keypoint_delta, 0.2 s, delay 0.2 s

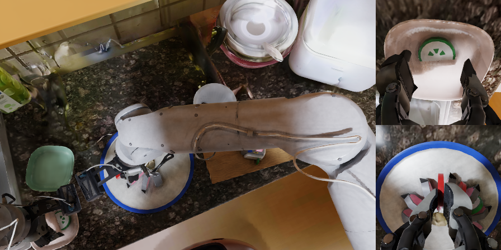R -172 745 127, -34 93 -16, -51 -5 86, 7. L -348 785 2, 12 99 6, 43 0 -90, 62. Camera 812, 0 94 33, 100 0 0

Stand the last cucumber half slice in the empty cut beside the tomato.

R504512501497499506504500493 L501509501502500497498500505
